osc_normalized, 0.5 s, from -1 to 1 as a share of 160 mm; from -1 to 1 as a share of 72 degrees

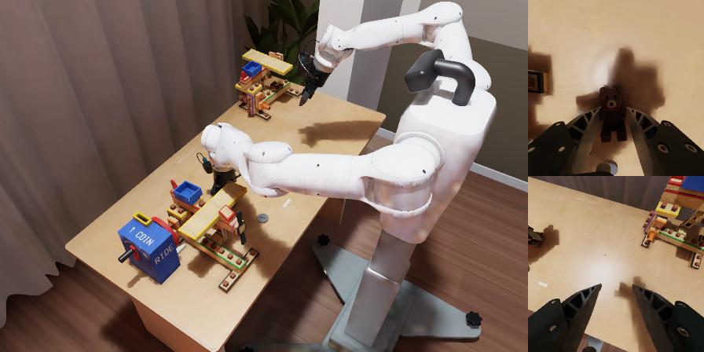R 480 -261 212, 35 13 -93, 33 -94 0, 49. L 527 144 25, -1 1 -100, 13 -99 -2, 36. Camera -79 816 1036, 39 -58 -71, -83 -56 0

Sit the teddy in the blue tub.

[0.000, 0.000, 0.000, 0.000, 0.000, 0.000, -0.23, 0.001, 0.003, 0.145, -0.001, -0.003, -0.003, 1.00]
